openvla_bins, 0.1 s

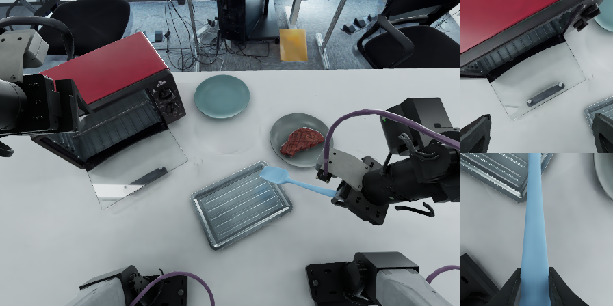R 222 90 447, -21 35 91, 55 -72 41, 16. L -263 -58 344, 0 -3 100, 100 -9 0, 75. Camera 591, -3 -44 -90

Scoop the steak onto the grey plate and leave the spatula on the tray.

120 127 133 133 118 120 0 128 128 128 128 128 128 215
